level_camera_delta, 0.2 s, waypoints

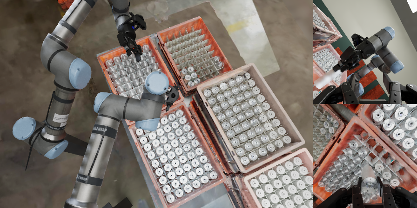R -21 940 356, -8 96 26, -37 21 -90, 35. L -96 844 483, 28 -14 -95, -55 -83 -4, 63. Camera 1265, 0 95 30, 100 0 0

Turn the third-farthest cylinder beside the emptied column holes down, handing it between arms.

R494467485533500509465 L500500500500500500499
